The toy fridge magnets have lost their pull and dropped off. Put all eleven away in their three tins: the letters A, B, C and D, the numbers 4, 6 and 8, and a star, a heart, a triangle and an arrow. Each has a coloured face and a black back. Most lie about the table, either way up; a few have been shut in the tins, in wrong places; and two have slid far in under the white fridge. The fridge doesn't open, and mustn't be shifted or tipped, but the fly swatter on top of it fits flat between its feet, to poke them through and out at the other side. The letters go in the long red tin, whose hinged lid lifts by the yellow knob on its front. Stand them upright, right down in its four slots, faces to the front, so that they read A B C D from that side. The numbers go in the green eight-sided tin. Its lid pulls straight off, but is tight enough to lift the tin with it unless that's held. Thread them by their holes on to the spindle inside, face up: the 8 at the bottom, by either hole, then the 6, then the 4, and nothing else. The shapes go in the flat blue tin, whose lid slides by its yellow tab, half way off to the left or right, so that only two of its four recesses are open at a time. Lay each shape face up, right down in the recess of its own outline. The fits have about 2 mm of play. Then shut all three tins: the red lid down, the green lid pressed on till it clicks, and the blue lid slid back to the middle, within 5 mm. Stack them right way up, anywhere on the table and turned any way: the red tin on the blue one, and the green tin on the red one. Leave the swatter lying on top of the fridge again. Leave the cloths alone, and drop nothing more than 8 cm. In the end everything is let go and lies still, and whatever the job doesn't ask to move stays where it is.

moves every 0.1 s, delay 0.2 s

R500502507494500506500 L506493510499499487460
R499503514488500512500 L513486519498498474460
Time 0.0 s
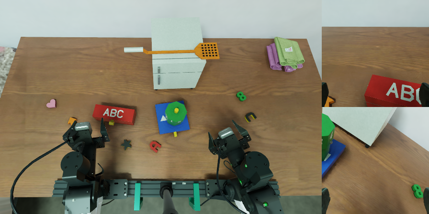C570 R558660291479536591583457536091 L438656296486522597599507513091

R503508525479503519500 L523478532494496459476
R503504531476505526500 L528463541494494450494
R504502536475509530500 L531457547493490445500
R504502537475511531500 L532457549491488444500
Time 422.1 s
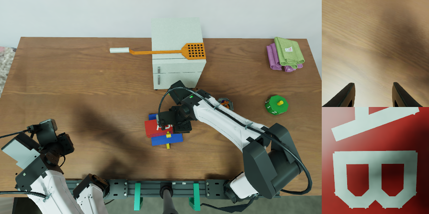C570 R516685297474596493488504599059 L411668282479582553593500538037

R495486503502501506490
R498494502500500503490
hold
hold
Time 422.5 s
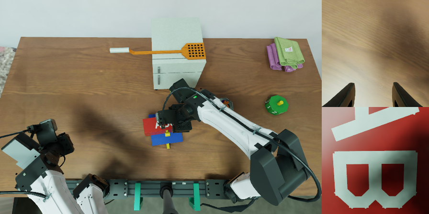C570 R515681297468595495488502599059 L411668282479582553593500538037

hold
hold
R501508500
R502517499499501499490
R503527498
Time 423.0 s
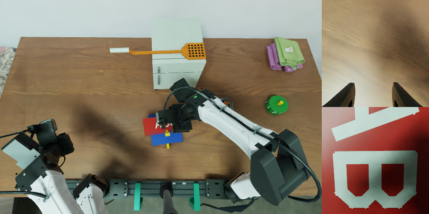C570 R514681298467594496488500599059 L411668282479582553593500538037

R505535494496501497490
R504532495496501497490
R504525496497501497490
R503516497498501498490
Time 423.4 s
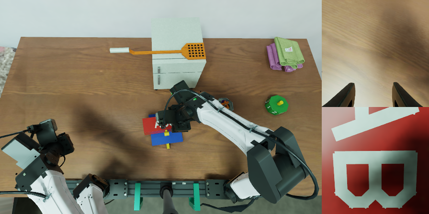C570 R514688299466594497488499599059 L411668282479582553593500538037

R503512496498501498490
R504512495497501497490
R504512495497501497490
R504511495497501498490
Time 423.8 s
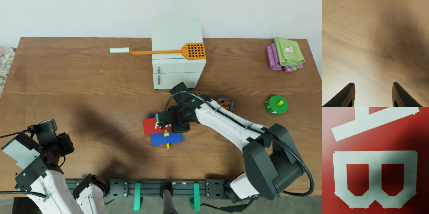C570 R514688299466594497488498599059 L411668282479582553593500538037

R504511495497501497490
R503510496497501498490
R502507497
R502503499
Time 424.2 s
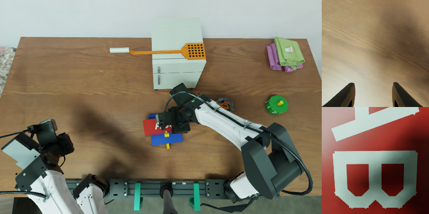C570 R514690298467594496488500599059 L411668282479582553593500538037

hold
hold
hold
R500500501500500500532
R500500501500500500532
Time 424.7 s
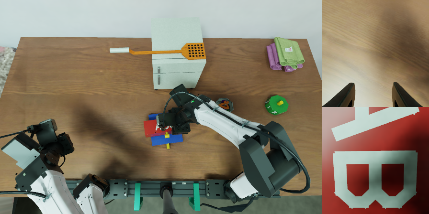C570 R515691298467594495488501599065 L411668282479582553593500538037

R501500501500500499518
R502501501
R502501501
R502501501
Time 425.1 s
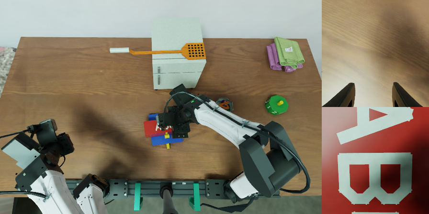C570 R514691298466594495488502599089 L411668282479582553593500538037

R501499503
R500497504502500499500
R499488505
R500481503
R500468503
R499458504503500501500
R498450506505500502500
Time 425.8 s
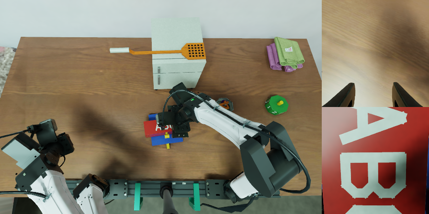C570 R515688297468595492488504599089 L411668282479582553593500538037

R498449506505500502500
R518462509504506501460
R538474512504512499460
R560485515503519498473
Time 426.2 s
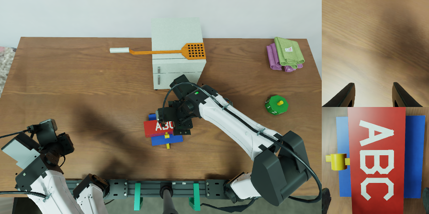C570 R516674298468594494490503599069 L411668282479582553593500538037

R571492514502521497492
R577499511500523496500
R577501510499522495500
R577501509499521495500
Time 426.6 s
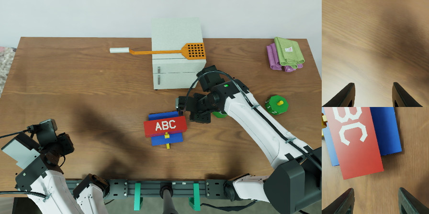C570 R541670307469595506522501598042 L411668282479582553593500538037

R577501509500521496500
R576500510500521496500
R575500510499521496500
R575500513498521496500
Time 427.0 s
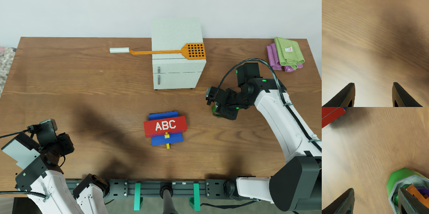C570 R568670311474596513551502586042 L411668282479582553593500538037

R575500516498521496500
R576501516498522496500
R576500516498522496500
R576500515497524497500
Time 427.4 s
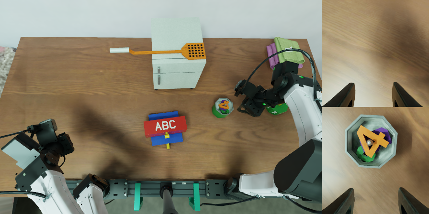C570 R595669316481596518573501569042 L411668282479582553593500538037

R575501515496525497500
R575501515496526497500
R576502515496527498500
R569505513496524498500
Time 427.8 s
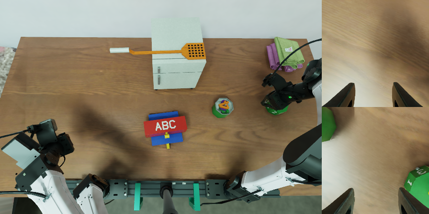C570 R618669321488597520587501549042 L411668282479582553593500538037

R561509511497522498500
R536515506497513499500
R516519503498506499500
R504514501
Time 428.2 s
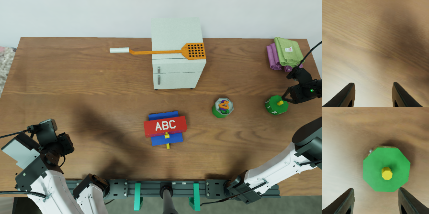C570 R639672325494598520597501526042 L411668282479582553593500538037

R500509499
R497510497497500501500
R497510497497499501500
R497509497497499501500
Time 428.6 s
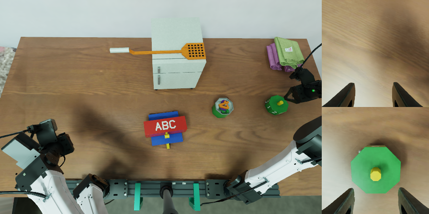C570 R640673326495598521597500525042 L411668282479582553593500538037

R497509497497499501500
R497509497497499501500
R498508497
R499505498
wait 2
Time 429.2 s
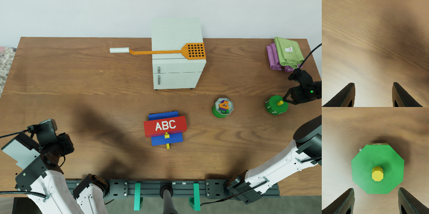C570 R640675325494598519597501525042 L411668282479582553593500538037

hold
R500509499
R500519499499500501500
R500525499
R500526500
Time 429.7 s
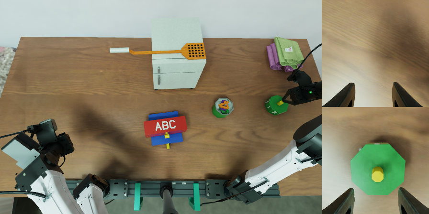C570 R640678325494598518597501525042 L411668282479582553593500538037

R500525500
R500523500
R501517501500500499500
R501513501
